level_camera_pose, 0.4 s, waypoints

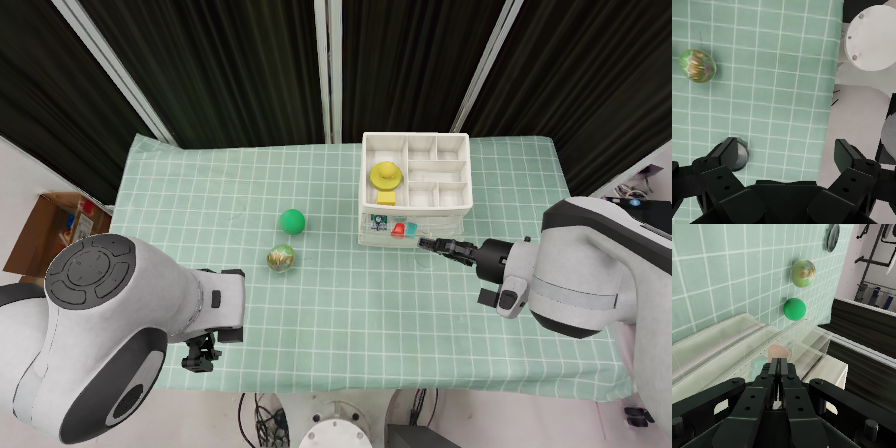R 172 682 238, -76 50 42, -57 -82 -7, 2. L -206 619 78, 0 100 -1, 7 -1 -100, 85. Camera 869, -1 92 38, 100 1 0
R543671310424550542443418493002 L449655270500600499507499400085

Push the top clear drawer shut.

R543671316426550544441419493000 L449655269500600499507499400085
